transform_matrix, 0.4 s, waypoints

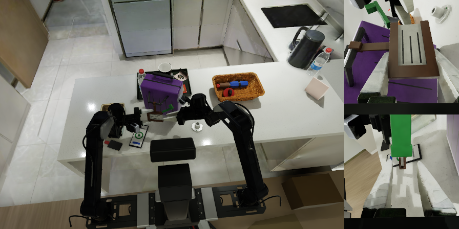R 402 4 154, 20 93 -32, 86 -32 -40, 32. L 424 88 144, 11 -99 -6, -41 1 -91, 58. Camera -155 9 1018, 55 -3 -83, -9 -100 -2
right matrix: 0.469 0.860 0.202 0.402 0.191 -0.322 0.927 0.004 0.862 -0.396 -0.315 0.154; gripper: 0.032
left matrix: -0.906 -0.409 0.106 0.424 -0.119 0.008 -0.993 0.088 0.405 -0.913 -0.056 0.144; gripper: 0.058

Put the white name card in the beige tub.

right matrix: 0.469 0.863 0.187 0.404 0.185 -0.303 0.935 0.026 0.864 -0.404 -0.302 0.154
left gripper: 0.017
